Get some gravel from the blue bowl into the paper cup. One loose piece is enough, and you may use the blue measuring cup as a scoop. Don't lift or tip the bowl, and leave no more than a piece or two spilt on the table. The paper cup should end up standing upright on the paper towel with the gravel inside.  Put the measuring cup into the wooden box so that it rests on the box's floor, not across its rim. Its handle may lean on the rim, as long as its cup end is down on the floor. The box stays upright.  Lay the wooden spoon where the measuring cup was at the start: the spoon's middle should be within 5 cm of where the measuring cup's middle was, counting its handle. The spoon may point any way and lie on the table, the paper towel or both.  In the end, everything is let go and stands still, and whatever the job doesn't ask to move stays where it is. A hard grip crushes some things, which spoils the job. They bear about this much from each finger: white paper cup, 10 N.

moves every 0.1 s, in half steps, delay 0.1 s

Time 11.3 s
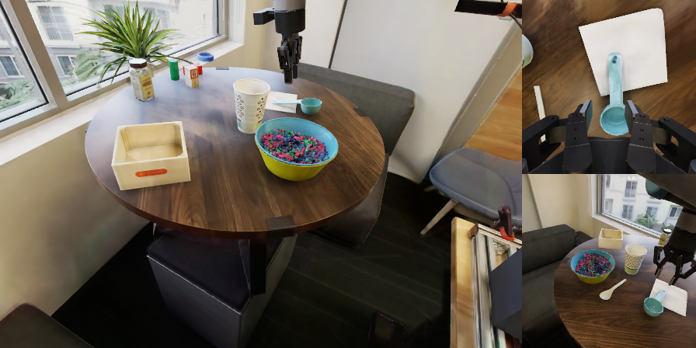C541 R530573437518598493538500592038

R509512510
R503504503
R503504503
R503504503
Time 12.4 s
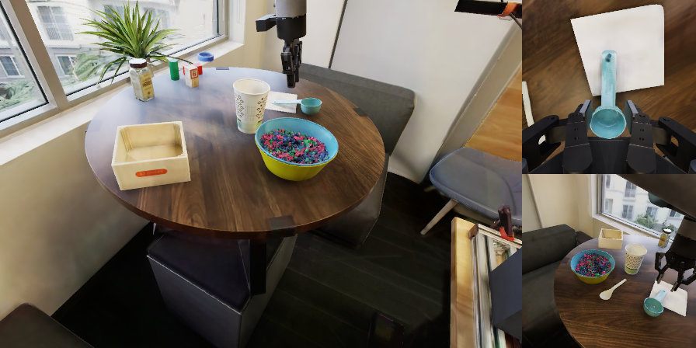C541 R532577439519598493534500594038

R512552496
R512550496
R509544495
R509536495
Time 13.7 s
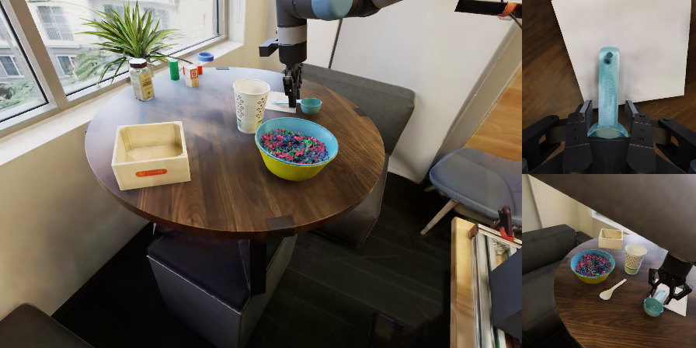C541 R535590438519598493534500594031

R500498500500500500476
R498476499500500500479
R498456499500500500479
R491430494499496502479
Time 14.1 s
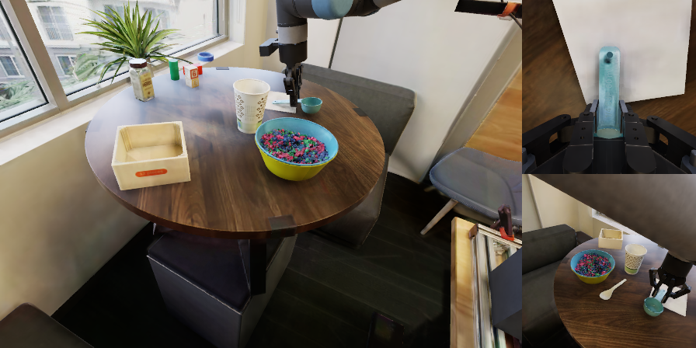C541 R535589437520598492534501594021

R484418487500492504490
R464402471499478508490
R450392459497468512490
R438386446496460516490
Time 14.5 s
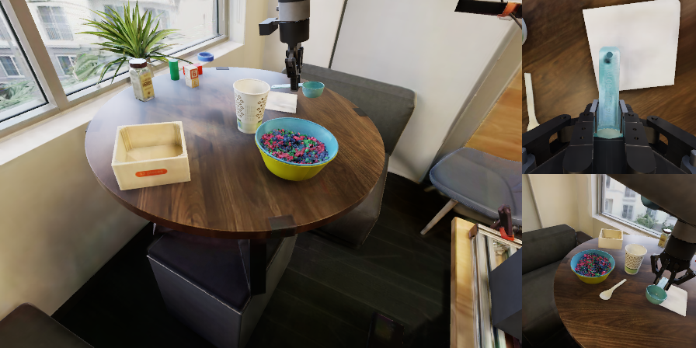C541 R531575434518598493526502596021

R433386441496458516490
R422398431495456517490
R414410423495454517490
R406434412493456517490
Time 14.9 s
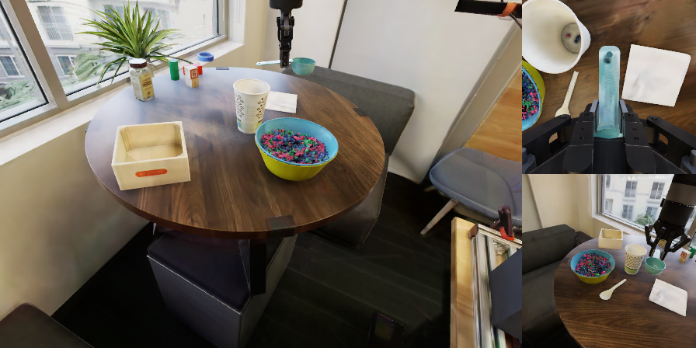C541 R519557423510599493499507600021

R403452408496456516490
R398474404496458516490
R397486402496458516490
R395492401494458515490
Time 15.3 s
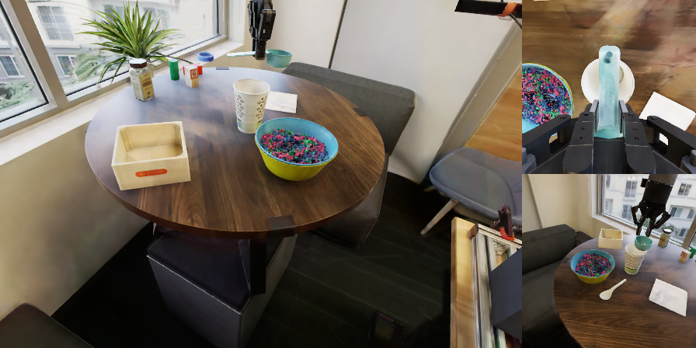C541 R502549407502600491471509595021

R397496402494458515490
R397500402494458515490
R397502402494458515490
R397510402494458515490
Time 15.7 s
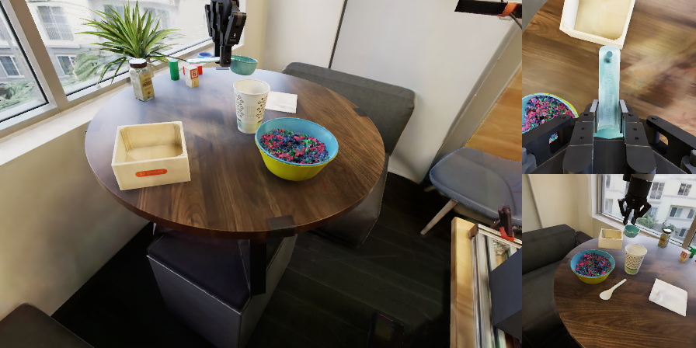C541 R484549389496599487447509584021

R399518402494458515490
R400534403494458515490
R402544406493458517490
R412552416494460515490
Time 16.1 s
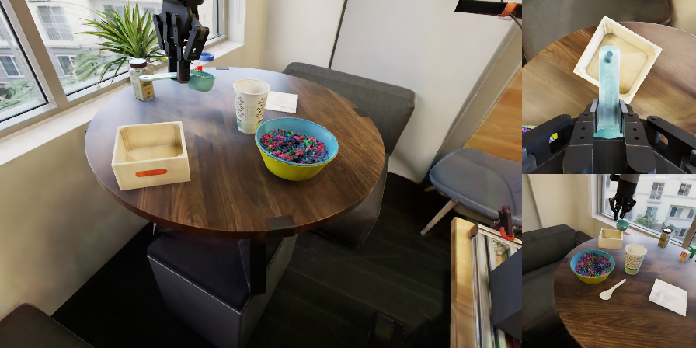C541 R466553372491598482426506567021

R422552424495464513490
R443544443496474509490
R455534457497480507490
R477518476499490504490
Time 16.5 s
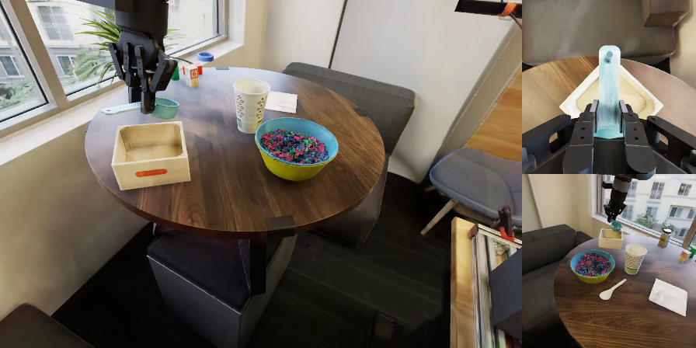C541 R453562360488596477414501550021

R488508487
R498500495
R496498494
R496498494
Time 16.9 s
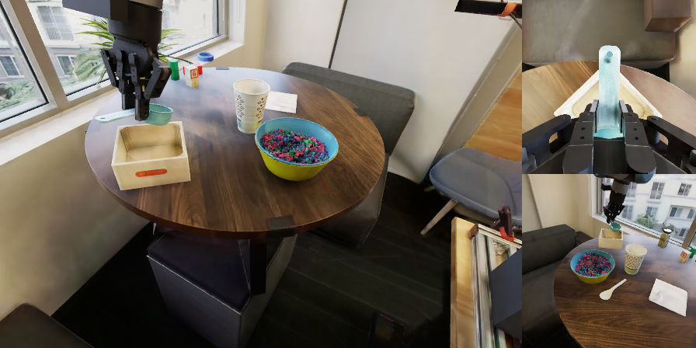C541 R451563359488596476412501547021

R497500497
hold
hold
R499518497
R499536497
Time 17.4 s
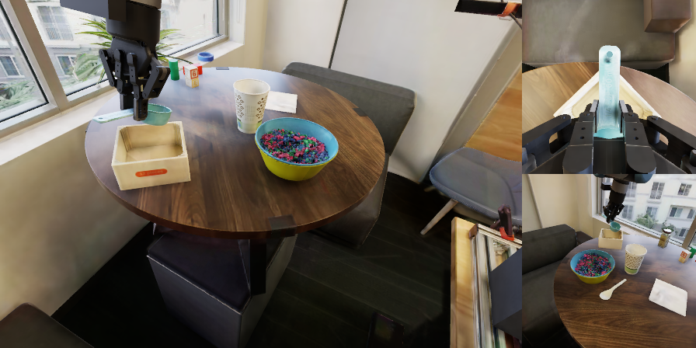C541 R451563358487596476412500547021

R499552497
R500558500
R501560498
R503558499
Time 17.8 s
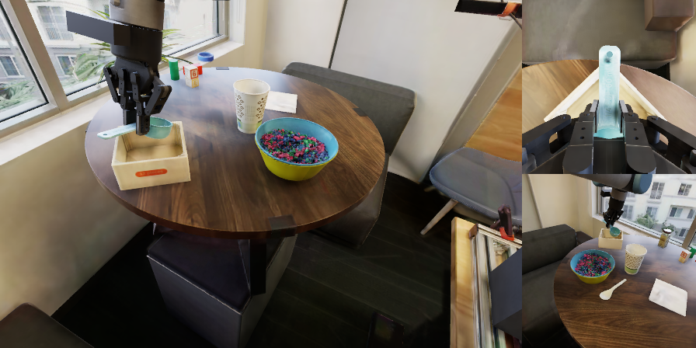C541 R451572358487596476412500547021

R503546499
R503536499
R502530501
R502528501
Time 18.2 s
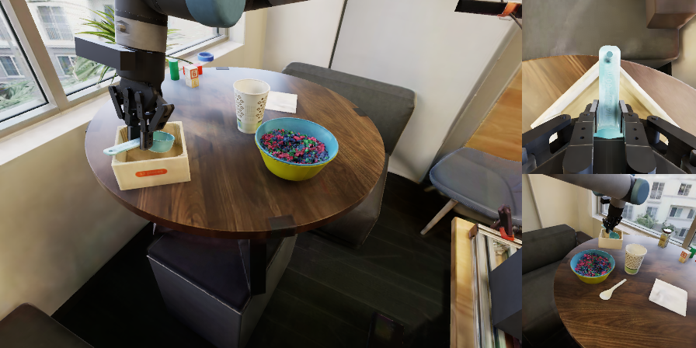C541 R451579358487596476412500547021

R502520501
R503510499
R503504499500500500517
R503504499500500500517
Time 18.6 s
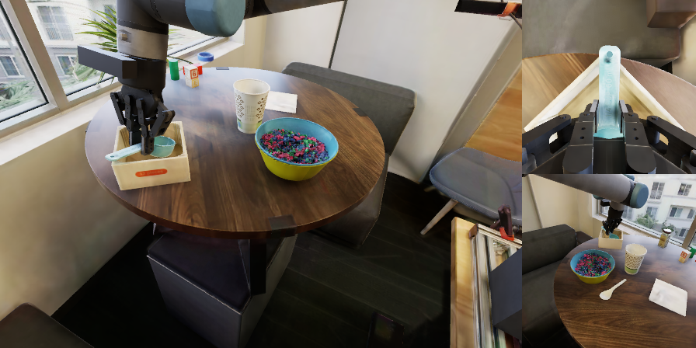C541 R451582358487596476412500547021

R502502501500500500517
R500500500500500500512
hold
hold
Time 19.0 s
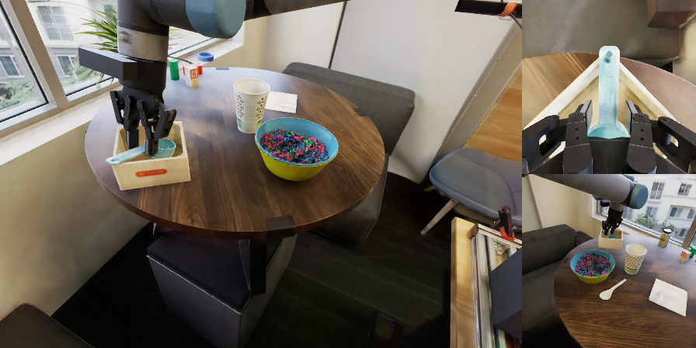C541 R451582358487596476412500547038

R504478506
R506458511
R517428522500498500494
R525414529499496502494
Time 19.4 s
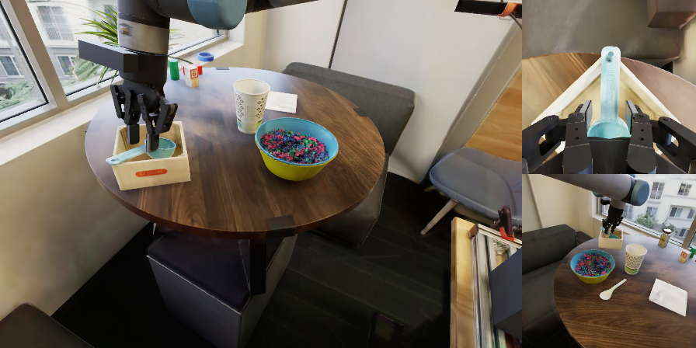C541 R452578359488596476412501547038

R559414547497480501494
R585424557496464500500
R611446567496454500500
R617460569495454502500
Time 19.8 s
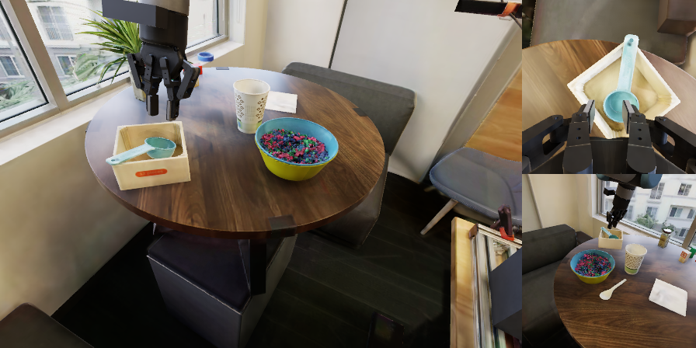C541 R461566365491596473407502537032

R622476571493452502500
R622482571492448499500
R623490570494450500500
R625492570494452500500
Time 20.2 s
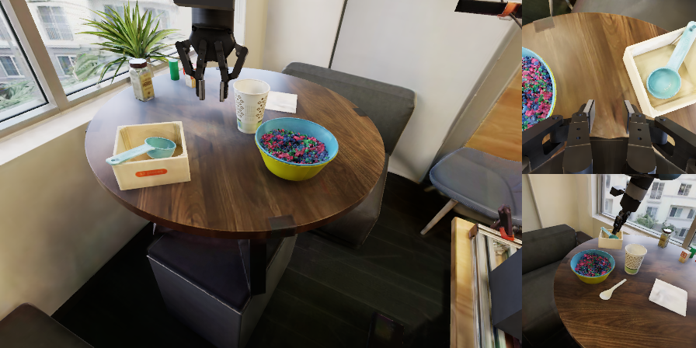C541 R485562379502594466400503502032

R625500570494452500500
R624508572494450500500
R619528568494448500500
R618540567494448500500
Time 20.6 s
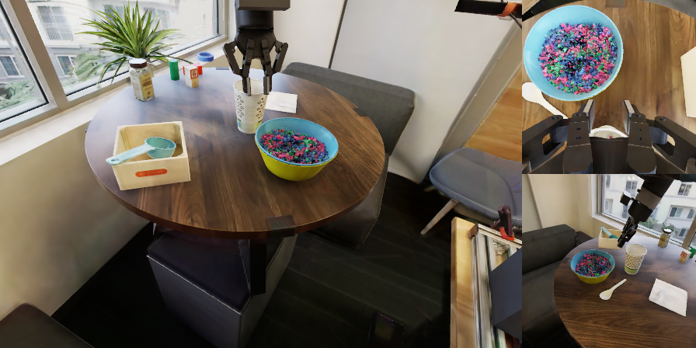C541 R508564391513593464404502470032

R602554557494452500500
R589558552494458500500
R563550537496470500500
R547542529496478500500
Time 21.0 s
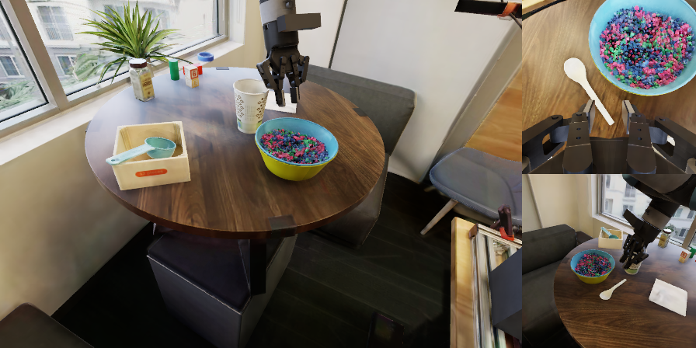C541 R525573401524591466417501444032

R525524514498488499500
R512512507
R503502503
hold
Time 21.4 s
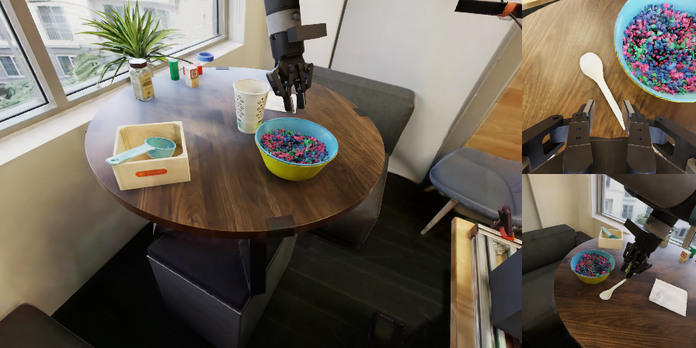C541 R530577403526591467422500438032

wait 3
R507518494
R511536487
R515550482
R515552482
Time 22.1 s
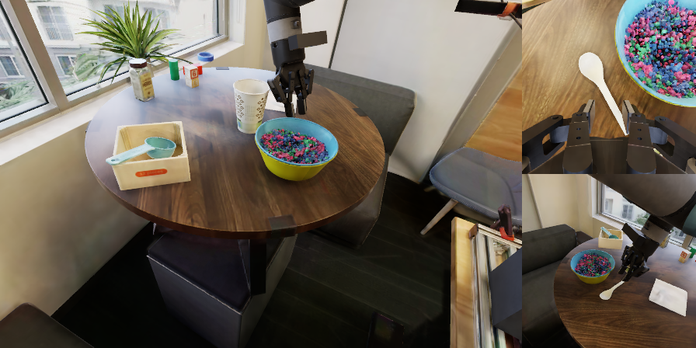C541 R531582402527590467422500438032

R513544484
R511536487
R507524492
R506522491
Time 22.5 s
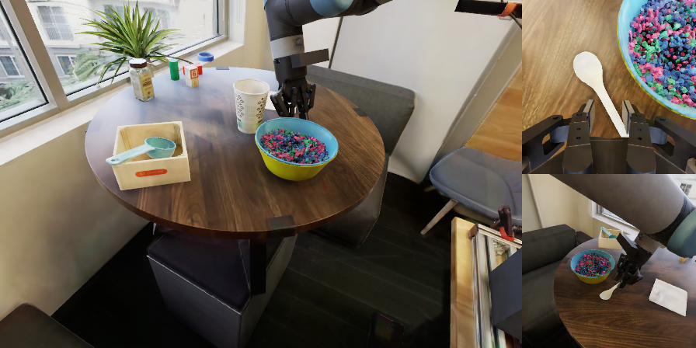C541 R533589400526591467422500438032

R502512494
R501506496
hold
hold
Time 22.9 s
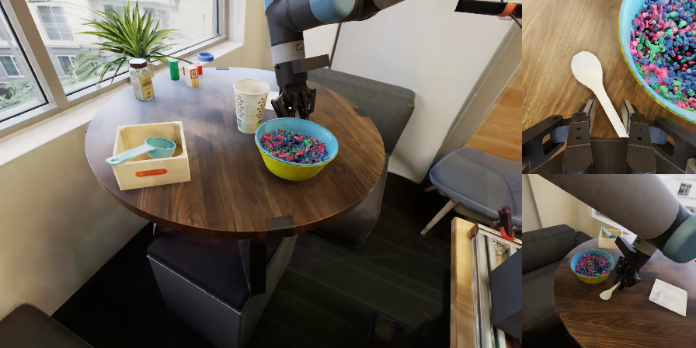C541 R534591399526591467422500438032

hold
R500500500500502500468
R500500500500502500468
R500500500500500500468
R500500500500500500482
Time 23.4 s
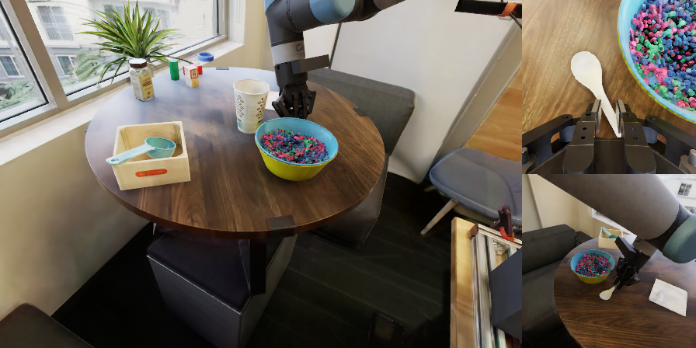C541 R534591399526591467421500438017

R509482510500500500485
R517466522500500500488
R520456538500486500489
R515458551502474501491
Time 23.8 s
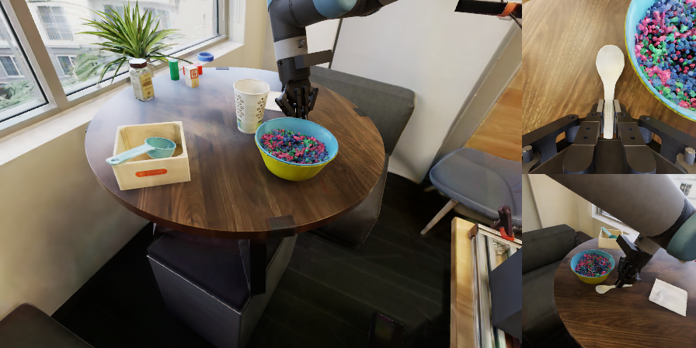C541 R535589400527590466422500438009

R506470562502452501491
R500484566500440500491
R495494569500428500491
R492494570500428500491
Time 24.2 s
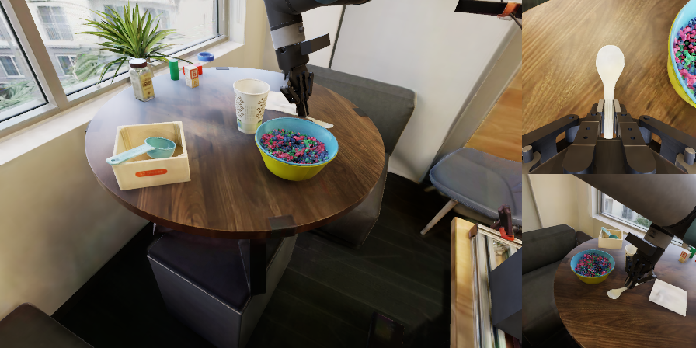C541 R537584410534591475440500420009

R490494569500428500491
R489496571500430500491
R490496569500428500491
R488496570500428500491
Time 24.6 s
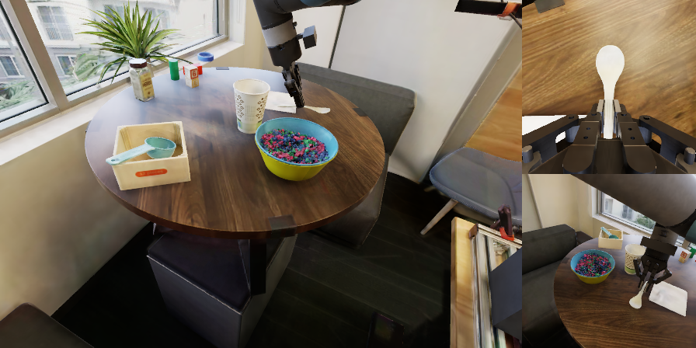C541 R536583424542590495487500401009

R489500562500432500491
R490506554500438500491
R493520534500462500491
R495534517500484500491
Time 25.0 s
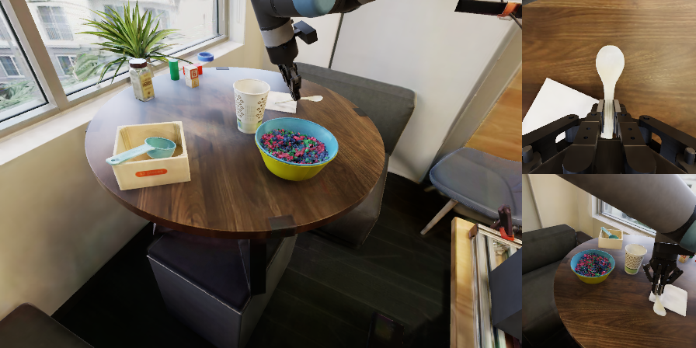C541 R534584435541590512528500404009

R499538504
R501530503
R501516503
R501508503
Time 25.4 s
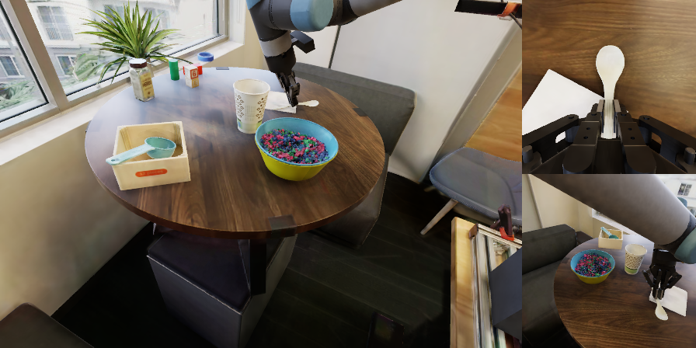C541 R533590436540590514532500405009

R502502501500502500517
R501498503500502500517
R501498503500500500517
R499498502500500500509
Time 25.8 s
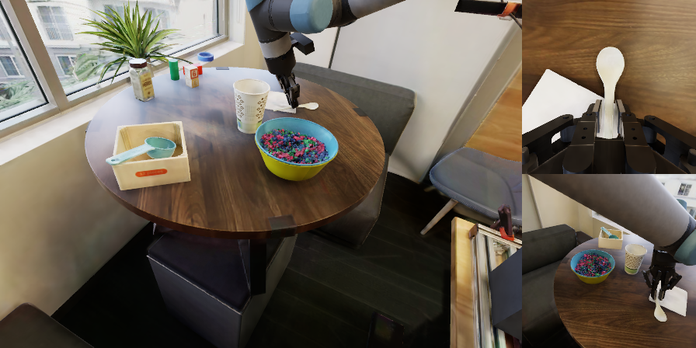C541 R533590436540590513531500405017

hold
hold
hold
hold
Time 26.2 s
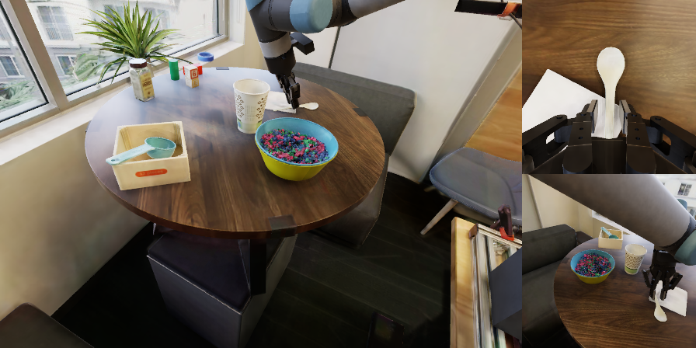C541 R533590436540590513531500405026

R500478500
R500456500
R491420494501496496540
R483398489504494495540
R467378474509490488540
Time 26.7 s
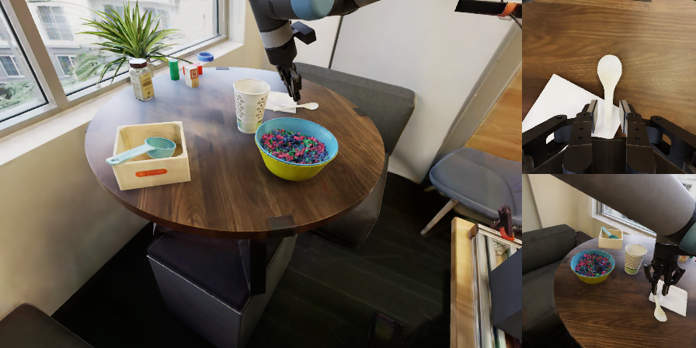C541 R534584436541590513532499405026

R457370462510488485540
R435382442512484479535
R422400431514482480524
R406436416514482480512
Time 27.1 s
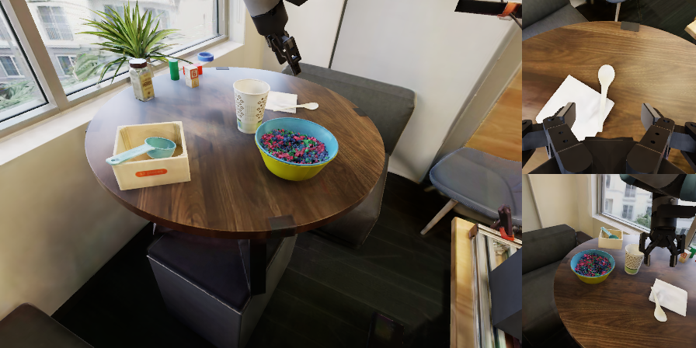C541 R527563430549585521539501408073

R400460409512482479500
R395492405512484479500
R395510405512484479500
R402542410512484479500
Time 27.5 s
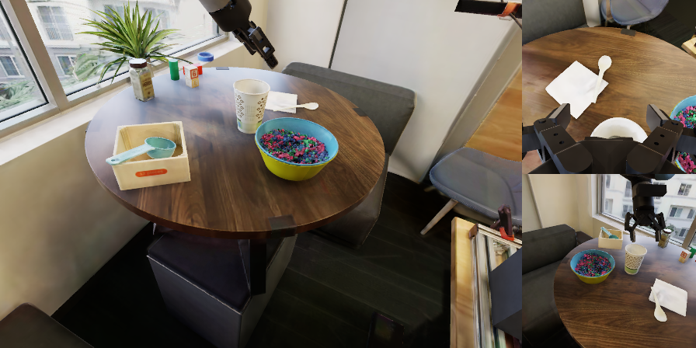C541 R507555412557574535550502413085

R409560415513482477500
R426578430512484479500
R438584444510486480500
R459574462508490486500
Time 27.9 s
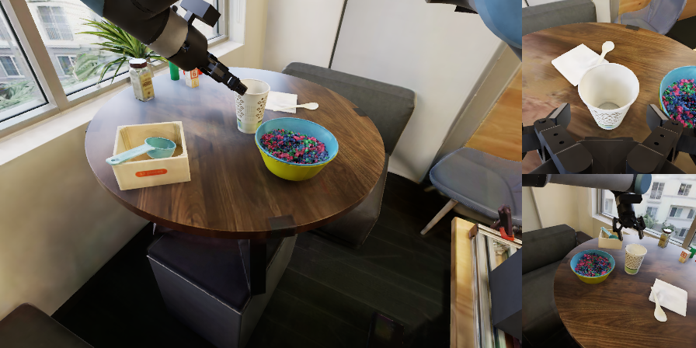C541 R491566398563563546559501419085

R469558471506492490500
R485528483503496497500
R493512491
hold
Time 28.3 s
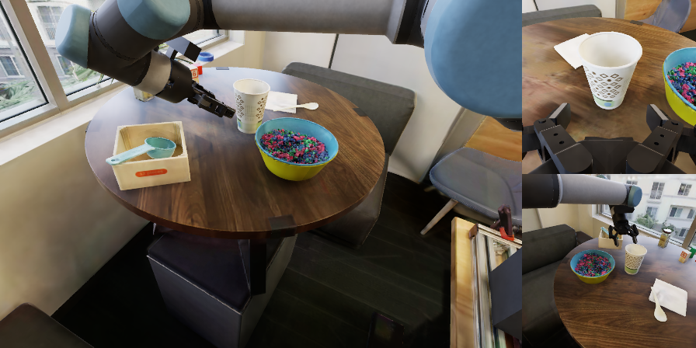C541 R486575394564557551562500422085

R499498497
R499496497
R499496497
R498496499
R498496499
R512504509
R524512520
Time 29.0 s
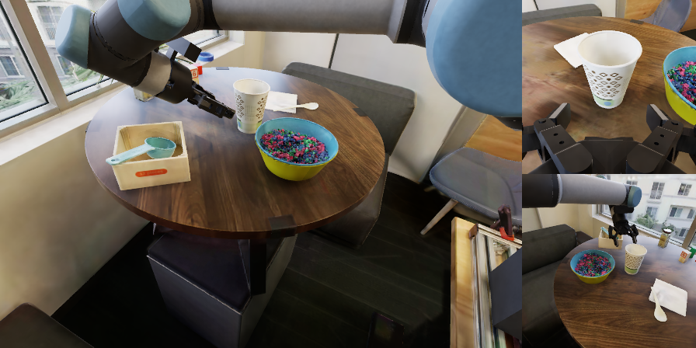C541 R487575394564558551562500422085

R539520532
R543522538501500498500
R543518538
R538514534
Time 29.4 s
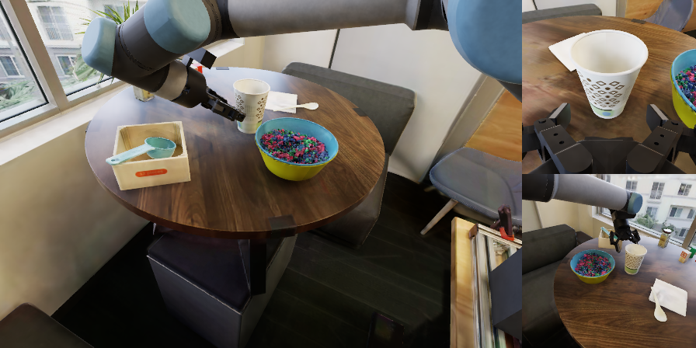C541 R493579399564557551562500422085

R535508531
R534508528
R532504528
R530506527
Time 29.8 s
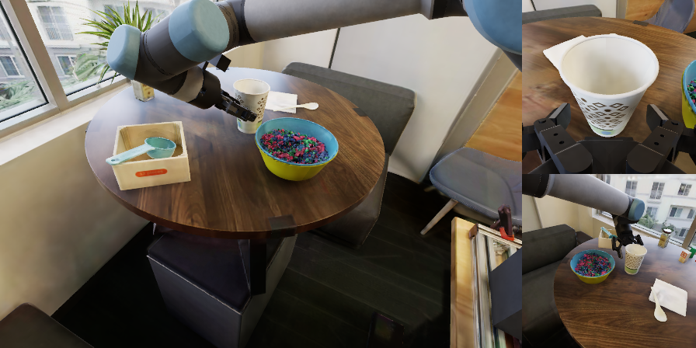C541 R499582404564557551562500422085

R519502518
R509500510
R502496505
R502496505
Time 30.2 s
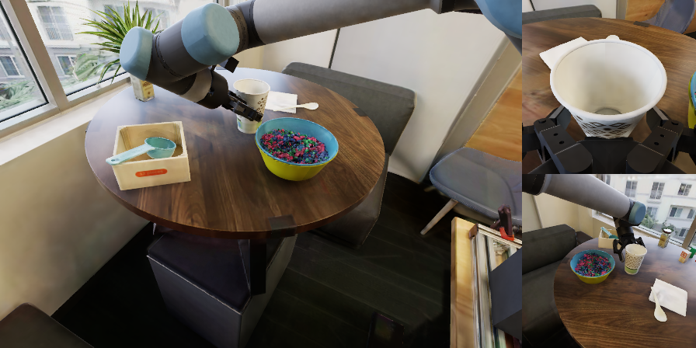C541 R502583406564557551562500422085

R500496504
R500496504
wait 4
R500500500500500500494
R500500500500500500494
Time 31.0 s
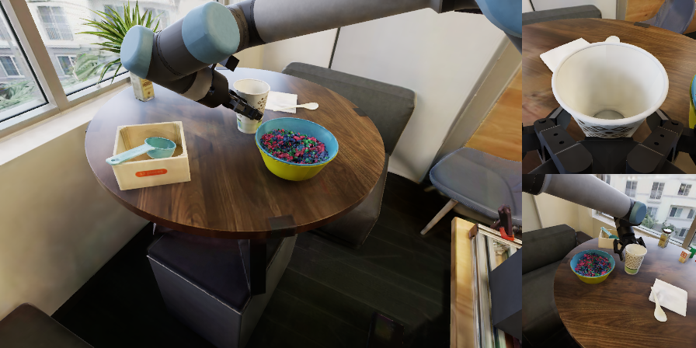C541 R502582407564557551562500422085

R500482500500500500494
R500466500
R500448500
R500442500
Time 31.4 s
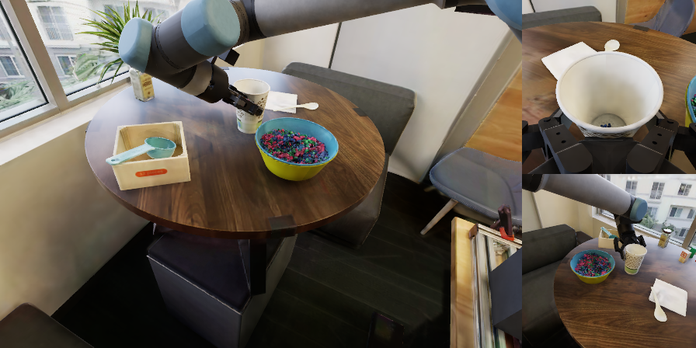C541 R502578407564557551562500422079

R510448523
R523458546
R537480575
R544492586
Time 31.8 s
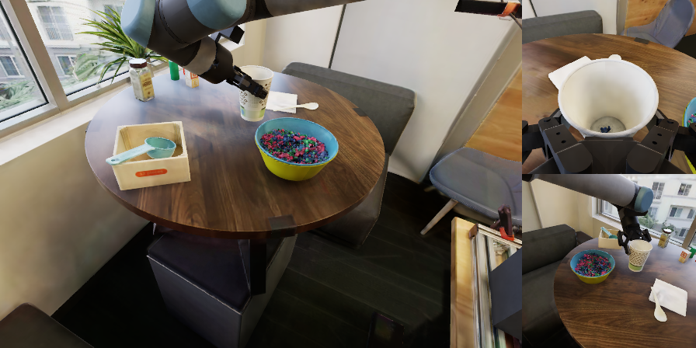C541 R505570412564557551562500422079

R547502594
R547502594
R547504594
R547504594
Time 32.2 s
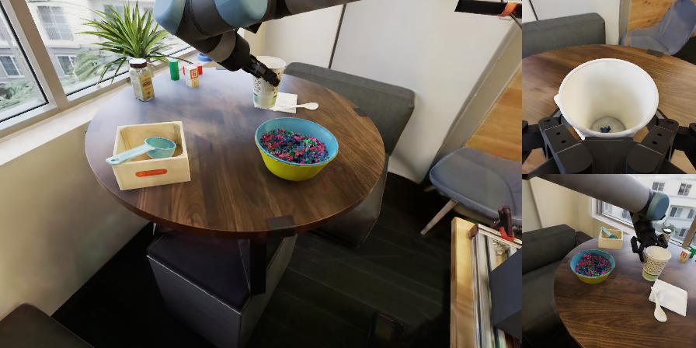C541 R513569429564557551562500422079

R547504589
R544506584
R531524557
R520540536
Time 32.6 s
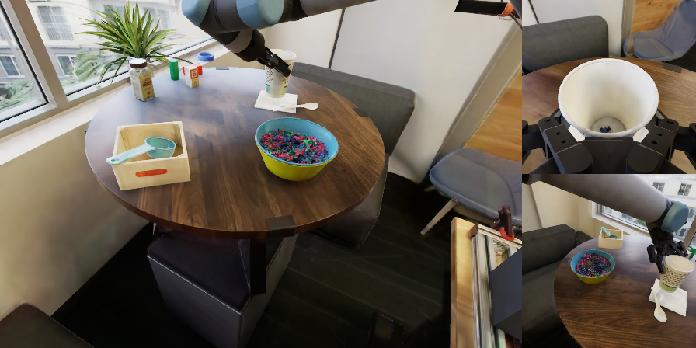C541 R521569445564557551562501422079

R508552512
R505552504
R501550496
R501548496
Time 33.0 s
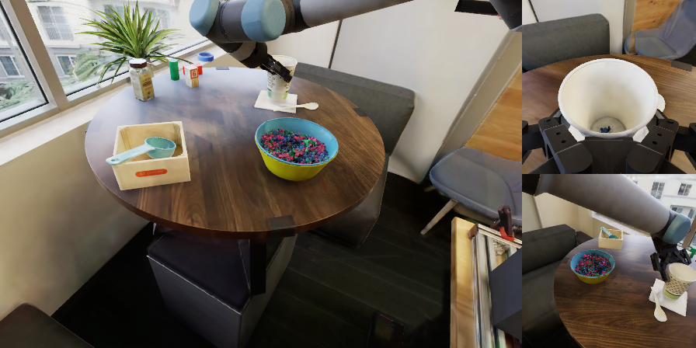C541 R523575448564557552562501422079

R501534496
R501524496
R501516496
R501516496
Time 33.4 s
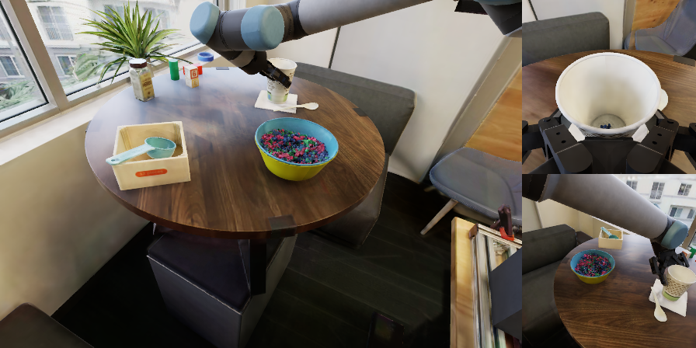C541 R523579448564557551562501422079

R501510498
R501506498
hold
hold
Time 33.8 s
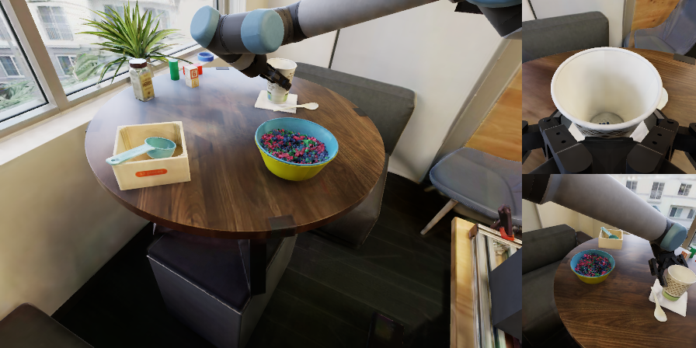C541 R523580448564557551562500422079

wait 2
R484498487500500500506
R469496475500500500506
R454488465499500502506
R452484464
